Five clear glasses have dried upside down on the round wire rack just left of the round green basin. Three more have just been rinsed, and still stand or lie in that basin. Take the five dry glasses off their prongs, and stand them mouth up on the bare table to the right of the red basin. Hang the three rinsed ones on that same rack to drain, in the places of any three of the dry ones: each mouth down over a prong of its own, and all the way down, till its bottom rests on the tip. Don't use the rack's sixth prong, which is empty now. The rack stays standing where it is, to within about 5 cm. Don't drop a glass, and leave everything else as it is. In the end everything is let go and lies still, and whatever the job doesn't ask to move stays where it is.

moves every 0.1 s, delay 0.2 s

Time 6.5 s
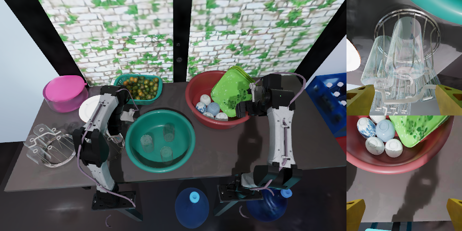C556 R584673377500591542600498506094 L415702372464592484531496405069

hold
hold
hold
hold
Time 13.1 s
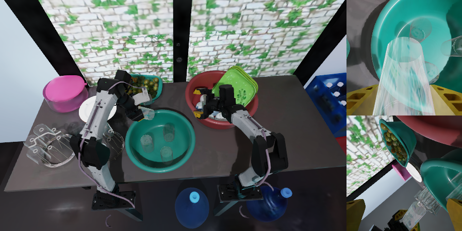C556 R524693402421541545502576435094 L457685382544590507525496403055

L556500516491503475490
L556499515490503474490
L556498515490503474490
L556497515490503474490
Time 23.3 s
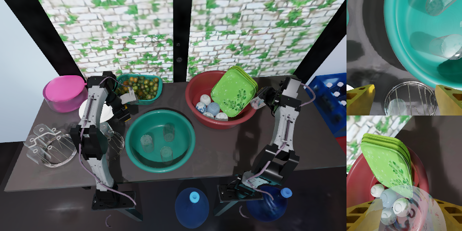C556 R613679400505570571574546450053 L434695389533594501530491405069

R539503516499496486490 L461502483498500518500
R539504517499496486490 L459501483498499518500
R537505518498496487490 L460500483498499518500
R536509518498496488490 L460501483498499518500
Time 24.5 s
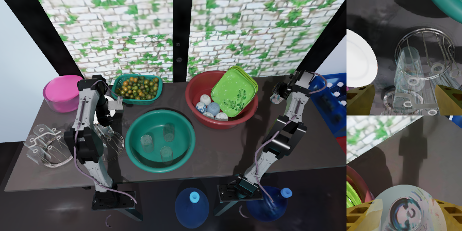C556 R644692422520571567588517455053 L408698383494600497530499405069

R524524518497497493490 L481501490498499509500
R522525519498497493490 L485499490499499507500
R521525519498497493490 L488498491500499506500
R516528519497496494490 L489499491500499505500
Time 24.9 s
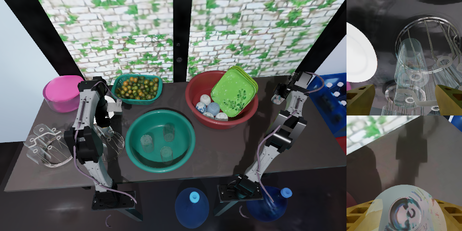C556 R651701429522572566590511458053 L405700382488599495529498404069

R512527519498496494490 L490498491500499505500
R510524518499496494490 L490497491500498505500
R507517514499497495490 L492497493500499504500
R504513512499497496490 L494498496500499503500
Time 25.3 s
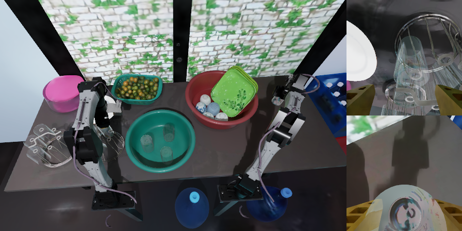C556 R656712436524573564591506460053 L403700382486599495529499404069

R503509512499497496490 L497500498
R503507511500497496490
R503507509500498496490
R502507507500498497490
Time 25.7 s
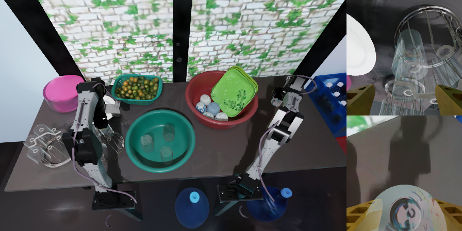C556 R658718439524574563592503461053 L402699380483598495530500404069

R502506506500498497490
R502505507500498498490
R502504507500498498490
R501504506
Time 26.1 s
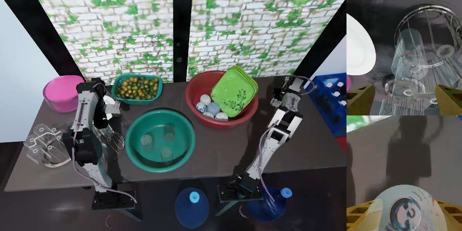C556 R659721440525574563592501462053 L402699380483598495530500404069

R500503504
R499500504
R499498504
R499497503
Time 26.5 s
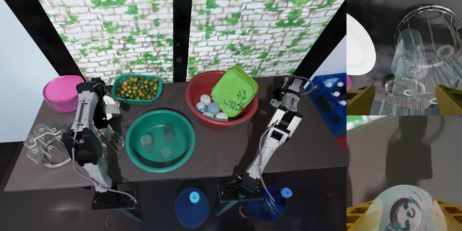C556 R659723441525574563593501462053 L402699380483598495530500404069

R500498503
R500498503
R500498502
R499499502
hold
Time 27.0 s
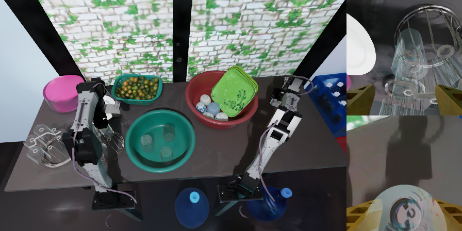C556 R659723442525573563593500463053 L402699380483598495530500404069

hold
hold
hold
hold
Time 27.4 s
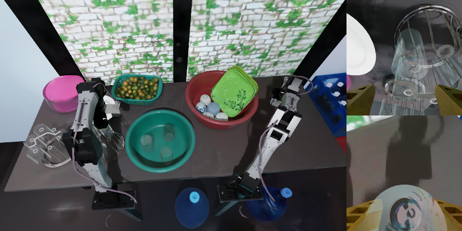C556 R659723442525573563593500463053 L402699380483598495530500404069

R501507499502500499490 L498511498497497498500
R502513499504500498490 L497519497494495497500
R499522494502500499490 L496524496493494496500
R496527488498500502490 L497525497493494496500
R496520489 L499527499493496496500
R498514492 L500526500494497497500
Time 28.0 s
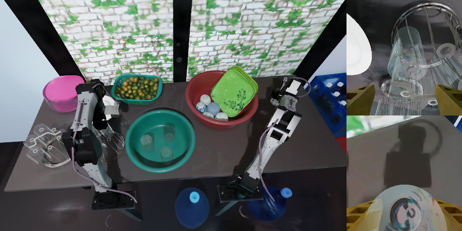C556 R660725444528568568593498463053 L400702379483598492533497405069

R498514492 L501523500495498497500
R497515492 L501522500496499497500
R497518491498500502490 L501521500496499497500
R497520491497500503490 L501520499496499497500
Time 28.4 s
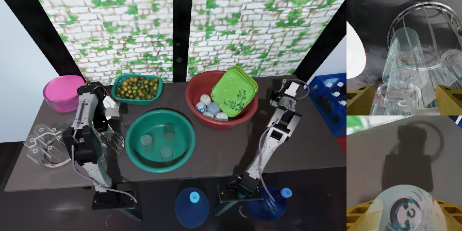C556 R660726444529567569593498463053 L399706379484598489534495406069

R496522491496500503490 L501518499496499498500
R496519491496500503490 L501515500496499498500
R496519491496500503490 L501512500497499498500
R497518491497500503490 L501511500497499498500
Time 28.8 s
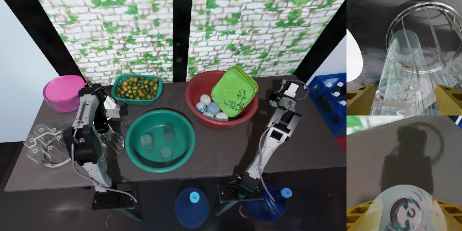C556 R660727444529566569593498463053 L399710378485598488534494406069

R497518491497500503490 L501511500497499498500
R496518491496500503490 L501510500497499498500
R497514492497500503490 L501510500497499498500
R499507495 L501509500497499498500
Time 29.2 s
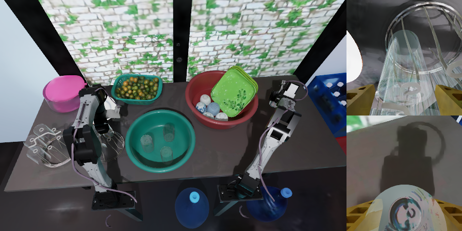C556 R660729444529567569593498463053 L399710378485598488534494406069

R499504497 L501507500498499498500
R497504498 L501504500
R497504498
R498504498
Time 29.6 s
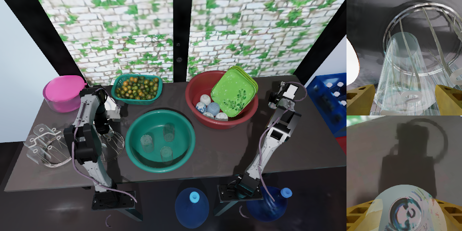C556 R659731443528568568593498463053 L399712378486598486535491407069

R498503498
R498503498
R500499500499500500532 L500500500499500500460
R502495501500500500532 L500500500499500500460
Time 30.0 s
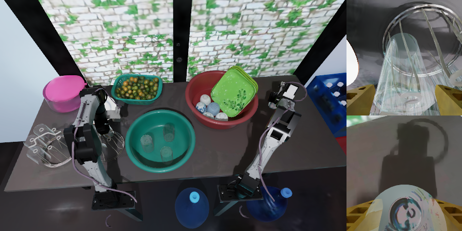C556 R659731443528568568593498464053 L400712378487598486535491407069

R503490501501500499525 L500497501500501501460
R505484503 L500495502501501501460
R503471492 L504479502504501503460
R502457483502502498500 L508463502506502506490
